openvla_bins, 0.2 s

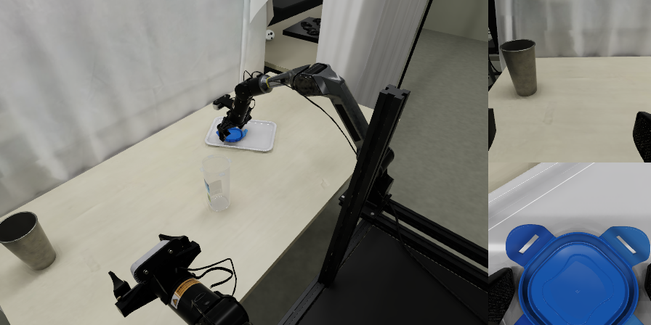R -50 -121 1179, -27 55 79, 64 -51 58, 98. L -194 179 572, -74 -24 63, 65 -46 60, 99. Camera 715, 0 -75 -67

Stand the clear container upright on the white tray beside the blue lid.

131 118 113 127 127 129 252 128 128 128 128 128 128 255
